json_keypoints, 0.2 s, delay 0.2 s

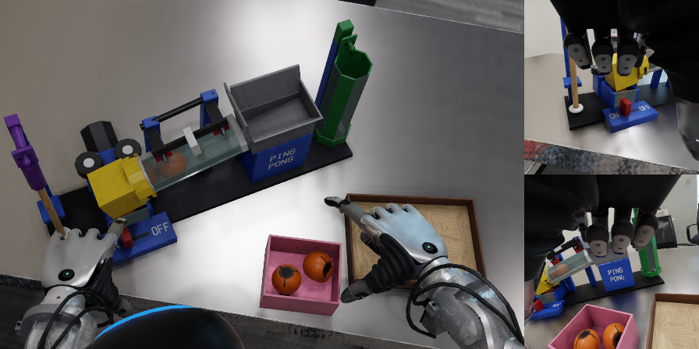R 199 -237 156, 20 67 -71, -98 15 -14, 86, tips -5 -49 138, -8 -165 130, 15 -88 86, 26 -93 78, 38 -100 70. L 280 22 94, -2 -41 -91, 97 -23 8, 86, tips -8 52 129, -10 167 124, 11 95 81, 26 99 78, 41 103 69. Camera 2 12 865, 40 -24 -89, -34 -94 9
{"right": {"points": [174.2, -317.3, 241.2, 250.3, -244.6, 163.1, 147.0, -228.7, 148.5], "thumb": [-4.9, -48.5, 137.9], "index": [-8.0, -165.2, 129.5], "middle": [15.0, -87.8, 85.7], "ring": [26.2, -92.5, 77.8], "little": [38.0, -99.9, 69.7]}, "left": {"points": [282.6, 71.4, 203.0, 331.6, 10.2, 97.9, 228.9, 34.2, 89.2], "thumb": [-8.0, 51.7, 129.2], "index": [-10.3, 167.4, 123.9], "middle": [11.1, 95.1, 81.3], "ring": [26.1, 99.0, 77.5], "little": [40.5, 102.7, 68.7]}}

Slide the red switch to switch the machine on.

{"right": {"points": [171.9, -323.0, 245.2, 249.9, -250.5, 167.7, 143.8, -233.0, 153.3], "thumb": [-4.5, -49.3, 138.2], "index": [-7.4, -164.5, 130.0], "middle": [14.9, -87.8, 85.7], "ring": [26.3, -92.5, 78.0]}, "left": {"points": [282.2, 67.8, 203.4, 332.2, 5.2, 98.8, 226.9, 31.6, 89.4], "thumb": [-7.8, 52.3, 129.4], "index": [-9.9, 166.8, 124.4]}}
